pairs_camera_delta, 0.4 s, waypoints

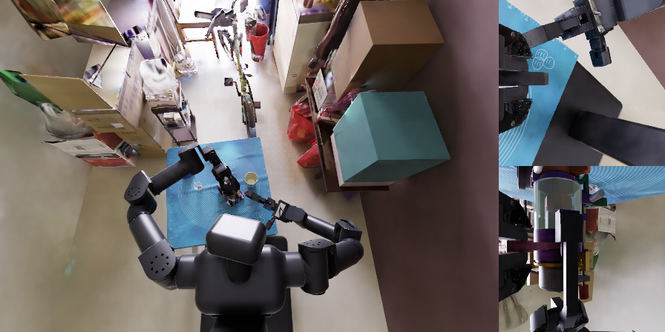R -13 154 1172, -90 -42 15, -1 -32 -95, 14. L -82 131 1075, 41 78 47, -82 54 -18, 16. Camera 1341, -1 -35 -94

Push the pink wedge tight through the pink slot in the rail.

R: position x=-14 y=+10 z=-2 rotation rx=-0.3 ry=-0.2 rz=-0.3 grip=-14 | L: position x=+0 y=+0 z=+0 rotation rx=+0.0 ry=-0.1 rz=+0.0 grip=-16
